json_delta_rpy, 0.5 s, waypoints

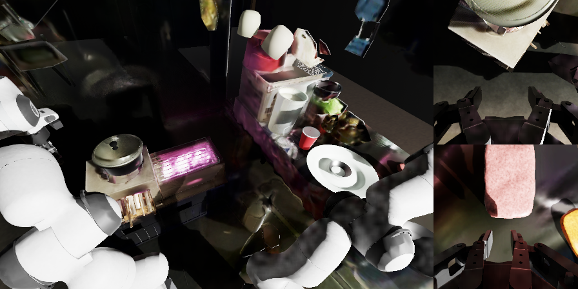R 331 -853 486, 20 1 -98, -6 -100 -2, 27. L 338 626 511, 0 0 -100, -49 -87 0, 64. Camera -129 -28 1114, 71 3 -71, 6 -100 3

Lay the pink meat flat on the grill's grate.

{"right": {"position": {"x": 2.3, "y": -10.3, "z": 1.6}, "rotation": {"roll": -0.9, "pitch": 1.5, "yaw": -1.1}}, "left": {"position": {"x": 0.0, "y": 0.1, "z": 0.1}, "rotation": {"roll": 0.1, "pitch": 0.0, "yaw": -0.1}}}
